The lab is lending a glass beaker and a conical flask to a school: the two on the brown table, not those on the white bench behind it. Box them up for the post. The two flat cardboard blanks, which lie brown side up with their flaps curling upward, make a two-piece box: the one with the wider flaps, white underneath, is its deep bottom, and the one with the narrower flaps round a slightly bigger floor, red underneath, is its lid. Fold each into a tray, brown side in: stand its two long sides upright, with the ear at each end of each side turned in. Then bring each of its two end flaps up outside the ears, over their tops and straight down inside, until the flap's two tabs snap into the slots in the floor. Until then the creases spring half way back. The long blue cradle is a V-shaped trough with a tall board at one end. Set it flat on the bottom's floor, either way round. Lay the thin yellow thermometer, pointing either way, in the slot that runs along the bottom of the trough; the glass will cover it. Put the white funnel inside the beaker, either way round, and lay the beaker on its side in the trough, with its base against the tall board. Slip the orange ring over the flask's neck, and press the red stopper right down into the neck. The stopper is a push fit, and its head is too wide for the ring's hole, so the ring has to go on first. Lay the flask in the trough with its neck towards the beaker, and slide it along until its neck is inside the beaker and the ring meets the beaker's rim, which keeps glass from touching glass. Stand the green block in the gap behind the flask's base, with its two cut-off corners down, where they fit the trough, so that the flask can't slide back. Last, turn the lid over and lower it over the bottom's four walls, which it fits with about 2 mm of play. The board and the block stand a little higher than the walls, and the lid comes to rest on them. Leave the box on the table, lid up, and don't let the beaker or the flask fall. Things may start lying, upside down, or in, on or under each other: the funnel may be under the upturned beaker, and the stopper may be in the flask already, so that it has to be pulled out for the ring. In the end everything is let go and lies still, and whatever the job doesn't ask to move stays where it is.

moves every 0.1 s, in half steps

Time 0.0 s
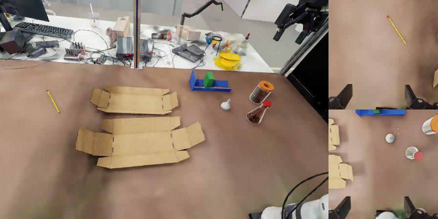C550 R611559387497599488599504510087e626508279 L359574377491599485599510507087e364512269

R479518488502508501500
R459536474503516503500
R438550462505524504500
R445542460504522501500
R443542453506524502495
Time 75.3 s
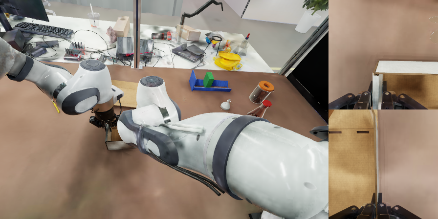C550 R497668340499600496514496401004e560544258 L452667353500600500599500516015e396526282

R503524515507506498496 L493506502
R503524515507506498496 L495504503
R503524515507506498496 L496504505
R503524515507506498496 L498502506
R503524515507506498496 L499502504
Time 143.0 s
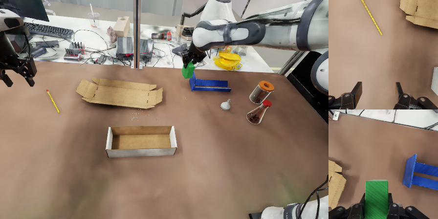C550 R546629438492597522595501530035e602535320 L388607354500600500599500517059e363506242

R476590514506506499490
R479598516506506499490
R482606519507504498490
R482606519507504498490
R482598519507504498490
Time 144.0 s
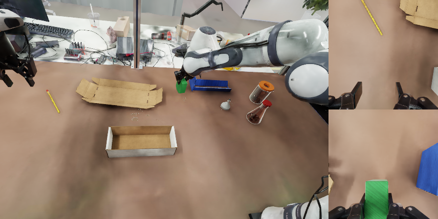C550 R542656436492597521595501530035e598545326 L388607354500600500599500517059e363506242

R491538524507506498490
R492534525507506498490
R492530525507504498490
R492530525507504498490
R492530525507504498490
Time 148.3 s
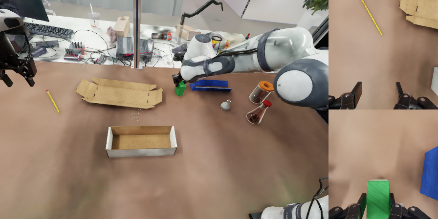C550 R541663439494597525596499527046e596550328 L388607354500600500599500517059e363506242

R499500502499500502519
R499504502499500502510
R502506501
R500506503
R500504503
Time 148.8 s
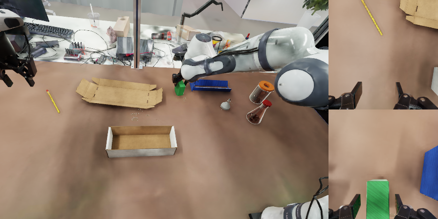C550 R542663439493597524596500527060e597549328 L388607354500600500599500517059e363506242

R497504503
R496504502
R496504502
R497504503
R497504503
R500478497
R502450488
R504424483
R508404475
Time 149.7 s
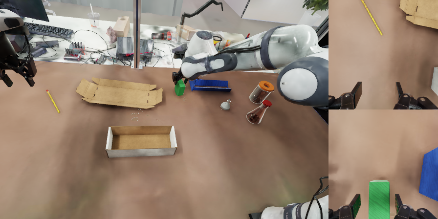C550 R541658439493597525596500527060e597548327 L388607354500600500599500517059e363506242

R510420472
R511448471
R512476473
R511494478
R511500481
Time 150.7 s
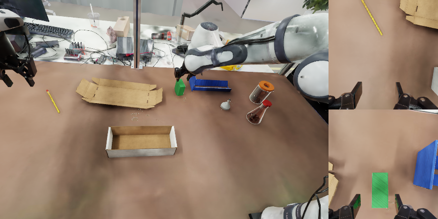C550 R542650435493597523596500527060e599541323 L388607354500600500599500517059e363506242

R499502504
R499504504
R499504504
R499502504
R499502504
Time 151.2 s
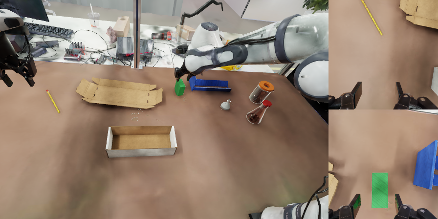C550 R542650435493597524596500527060e599540323 L388607354500600500599500517059e363506242

R499502504
R499502504
R499502504
R499502504
R499502504
R497502503
R497502503
R497502503
R497502503
R497502503
R523468522501508498476
R548434540501516498476
R569434555500522500478
R582446555497526497488
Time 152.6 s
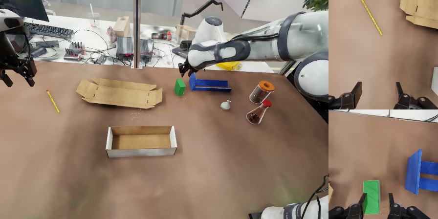C550 R548644442494596526598500522037e601540323 L388607354500600500599500517059e363506242

R578464547496524499500
R566486536496520499500
R550500528496514499500
R538508523496510499500
R530510520494508498500
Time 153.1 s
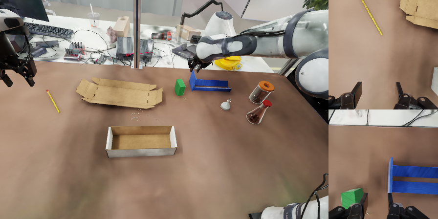C550 R560642449496596527599500512036e604541325 L388607354500600500599500517059e363506242

R524508518496506499500
R520506517496506499500
R517504514496506499500
R517502511497504497500
R517502511
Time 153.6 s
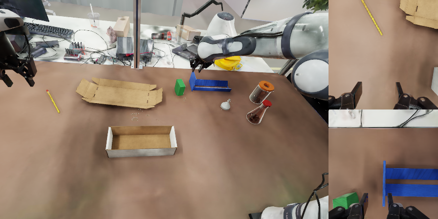C550 R563643452497596527600501510036e605543327 L388607354500600500599500517059e363506242

R518502510
R515500507
R512500505
R506498502
R504498501
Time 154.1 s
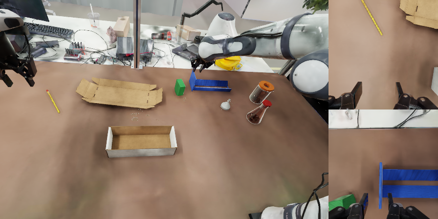C550 R565643453497596526600500509036e605544328 L388607354500600500599500517059e363506242

hold
hold
hold
hold
hold
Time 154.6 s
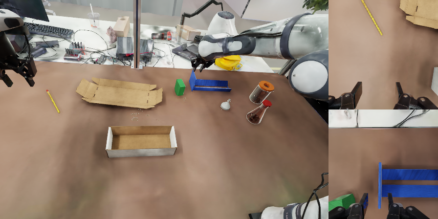C550 R565643453498597525600500509036e605545329 L388607354500600500599500517059e363506242

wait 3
R500522510500502500500
R498538519
R498542522
R496546523
R495544522
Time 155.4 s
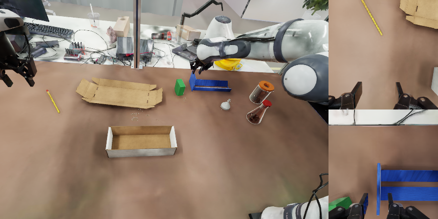C550 R565649455499597524600499509036e604549331 L388607354500600500599500517059e363506242

R495538522
R496524517
R496520517
R497516516
R497516516
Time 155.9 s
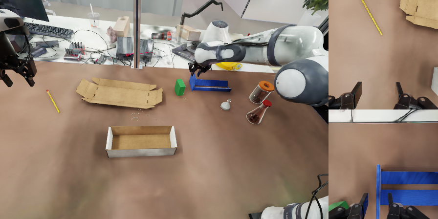C550 R565655456499597524600499509036e603554333 L388607354500600500599500517059e363506242

R496516515
R496518515
R496518515
R496514515
R496508515
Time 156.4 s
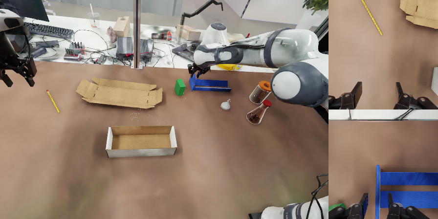C550 R565658457499597523600498509036e603556334 L388607354500600500599500517059e363506242

R497502513
R497500513
R497498510
R497498510
R496500507503502503464
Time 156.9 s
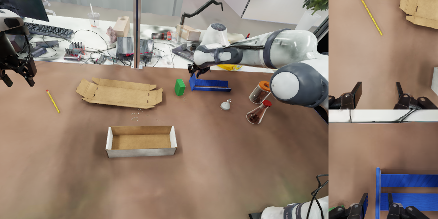C550 R565658458499597525600499509035e603557334 L388607354500600500599500517059e363506242

R498502506502502501464
R497502503500502503466
R499500502500502503476
R500500500500500500486
R498500499500500500493
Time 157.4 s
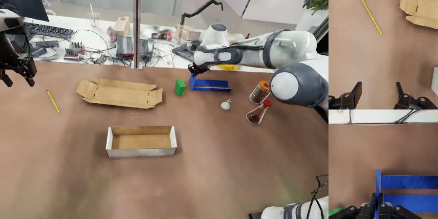C550 R565658459498597525600500508007e603557334 L388607354500600500599500517059e363506242

R498500499500500500493
R498500499500500500493
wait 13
R498462496
R495424493
R482384478
R475350458
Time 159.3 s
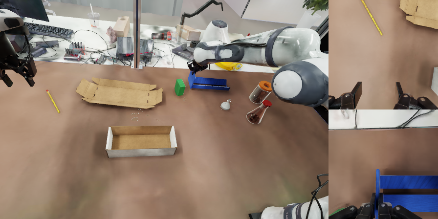C550 R562651459496596527600502508007e603554333 L388607354500600500599500517059e363506242

R469334440
R482374441497500495493
R482380431495500493493
R480392421495500493493
R473388413495500493493
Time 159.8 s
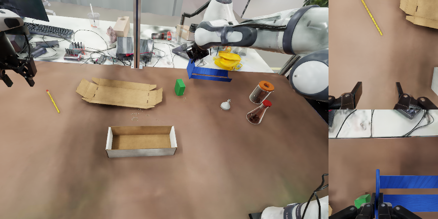C550 R554628453496596528600502508007e602543326 L388607354500600500599500517059e363506242

R466398407497500495493
R462412401497500495493
R470432405497500495493
R470454405497500495493
R469468402497500495493
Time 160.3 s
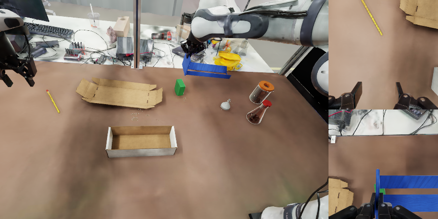C550 R542615441496596528600502509007e601533317 L388607354500600500599500517059e363506242

R466476399497500495493
R462480398
R459482399
R459482402
R476484423
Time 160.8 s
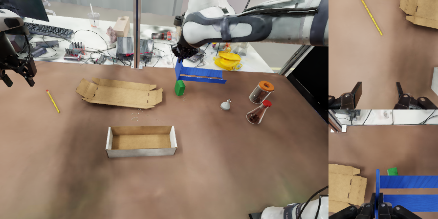C550 R530614426497596527600501509007e599528310 L388607354500600500599500517059e363506242

R477484424
R474484424
R467486418
R475486430
R472486427
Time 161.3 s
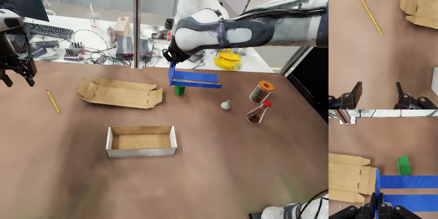C550 R521613415497596526600501509007e597526305 L388607354500600500599500517059e363506242

R472484425
R465484419504500498493
R476484431
R473484429
R473486426
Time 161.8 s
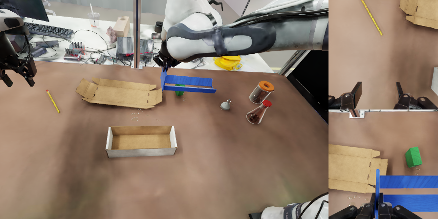C550 R511613404497596527600501509007e595524301 L388607354500600500599500517059e363506242

R468486422
R478486435
R476486431
R475486430
R468486422
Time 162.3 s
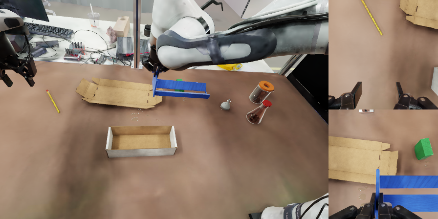C550 R501613393495596528600502510007e593523298 L388607354500600500599500517059e363506242

R481486432
R481486429
R481486429
R476484423501502493493
R484484435501500493493
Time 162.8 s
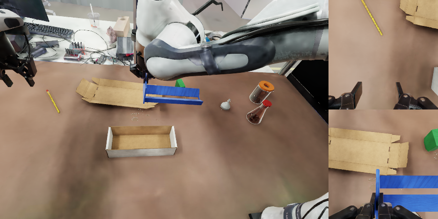C550 R490613381495596529599502510007e591523295 L388607354500600500599500517059e363506242

R480482434501500493493
R475482433
R471482429501502493493
R478482442501502496493
R473484441
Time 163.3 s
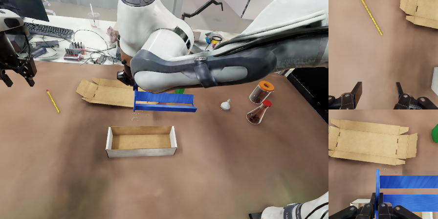C550 R482612368494596529599503511007e588523291 L388607354500600500599500517059e363506242

R469488440501502493493
R463490435501502493493
R470492452501502493493
R466504451501502493493
R464514452501502493493
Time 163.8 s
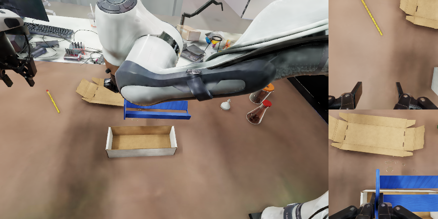C550 R474612357494595529599503510007e585524289 L388607354500600500599500517059e363506242

R458520447501502493493
R455532445501500493493
R453542443501500493493
R457548449501502493493
R468538463502502494493
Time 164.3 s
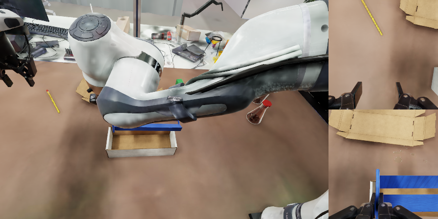C550 R464620346495595529599502511007e579528288 L388607354500600500599500517059e363506242

R473534473
R478528479
R480524483
R483522486
R483518489
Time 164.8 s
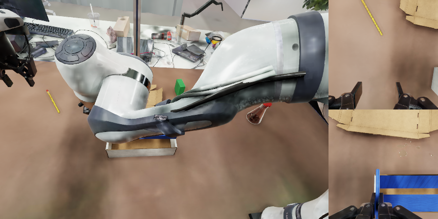C550 R460626341496596529600501510007e574532288 L388607354500600500599500517059e363506242

R486512491
R488510493
R489508494
R489506494
R489506494
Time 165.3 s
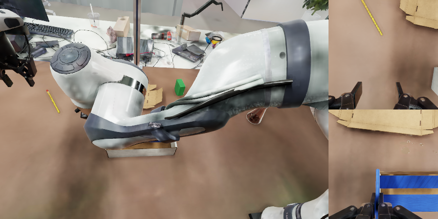C550 R458630339496596529600501510007e572534287 L388607354500600500599500517059e363506242

R493504496
R494500498
R496496502
R497494503
R499494504
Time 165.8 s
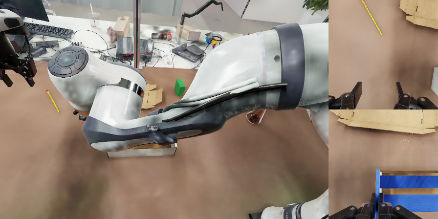C550 R457631338496596529600501510007e572534287 L388607354500600500599500517059e363506242

R500494503
R503494503
R505496504
R505498504
R507498504
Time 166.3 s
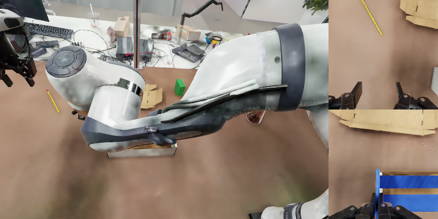C550 R457630338496595530600501510007e571535287 L388607354500600500599500517059e363506242

R506500502
R504500501
hold
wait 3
R501506498502498501493
R503510497505498504493
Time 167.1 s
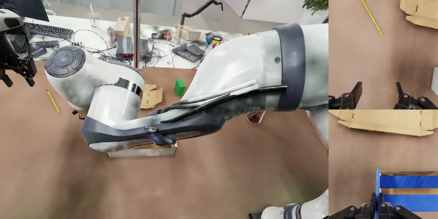C550 R457630339498595531600499510007e571535287 L388607354500600500599500517059e363506242

R505516497508500506493
R508520496511500509493
R511526493510502510493
R516526493507502511493
R519522493504502511493
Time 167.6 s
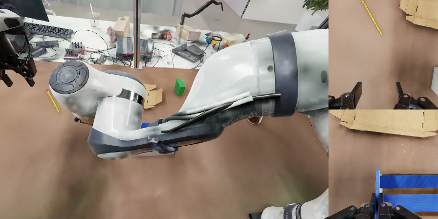C550 R457634339495593535599501511007e571535286 L388607354500600500599500517059e363506242

R524518494502502510493
R529508496501502508493
R535500495501502506493
R533496491501502506493
R530496491
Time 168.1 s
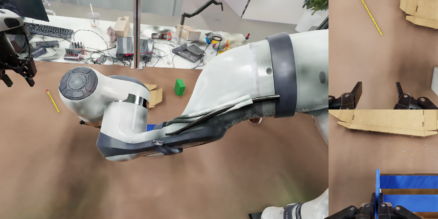C550 R459637339494593536599503511007e572534286 L388607354500600500599500517059e363506242

R525496492501502506493
R520496491501502506493
R518500491501502506493
R516506493501502506493
R519514493
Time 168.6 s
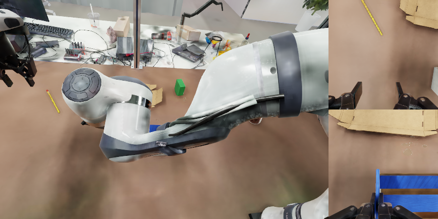C550 R459636339493593536599504510007e573533285 L388607354500600500599500517059e363506242

R519522493
R518520494
R516518493
R517518488
R518520484
R518520478
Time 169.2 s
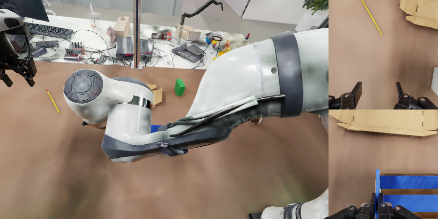C550 R459637339492593537599505510007e573532285 L388607354500600500599500517059e363506242

R519520474
R519520474
R519520474
R519520477
R518520478
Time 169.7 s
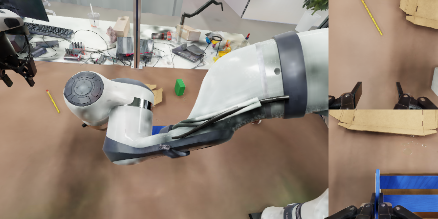C550 R460636338491592537599505510007e573532285 L388607354500600500599500517059e363506242

R516528487491500498493
R514536496485500496493
R509546505481500495493
R499544514479498493493
R486544520482496493493
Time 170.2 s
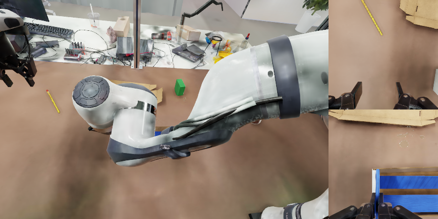C550 R464643336494595532600503509007e573532286 L388607354500600500599500517059e363506242

R476548519485496493493
R470548517488498493493
R469546513489498494493
R469538513489498494493
R471522513491498495493
